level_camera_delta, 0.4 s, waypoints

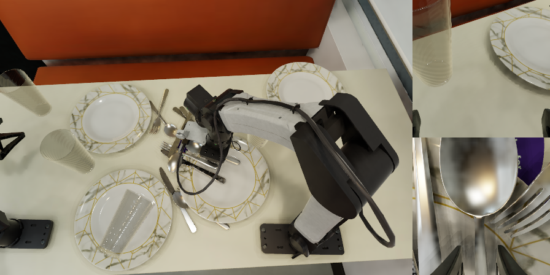R 13 660 270, -7 100 2, 32 0 95, 28. L -543 578 312, 47 53 71, 86 -10 -50, 98. Camera 688, -2 90 44, 100 2 0

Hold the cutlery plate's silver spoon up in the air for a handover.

R500500500500500500499 L607486378461502535501
